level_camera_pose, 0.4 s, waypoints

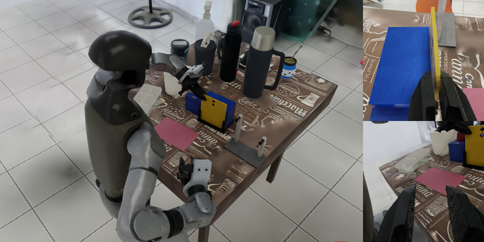R 14 714 550, -21 5 98, 95 27 19, 27. L 85 739 855, 70 51 -50, -58 0 -81, 4. Camera 864, 0 71 70, 100 0 0
R503679388479505598595527519027 L521685464570551450442500419004

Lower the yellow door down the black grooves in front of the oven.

R503679388479505598595526519028 L521685464570551450442500419022
